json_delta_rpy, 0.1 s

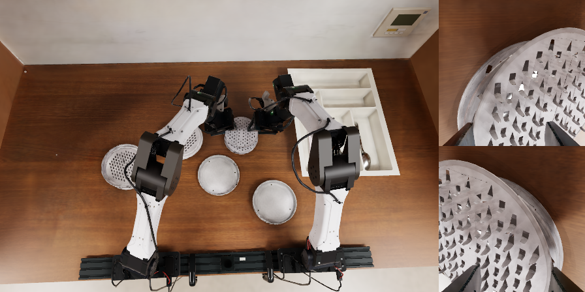R 430 -109 48, -3 50 -87, -1 -87 -50, 41. L 435 -20 49, 1 -50 -87, 4 -87 50, 42. Camera 35 45 931, 36 -3 -93, -3 -100 2

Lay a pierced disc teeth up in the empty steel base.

{"right": {"position": {"x": 0.4, "y": 0.1, "z": 4.1}, "rotation": {"roll": 0.0, "pitch": -0.1, "yaw": 0.0}}, "left": {"position": {"x": -0.1, "y": 0.2, "z": 4.0}}}
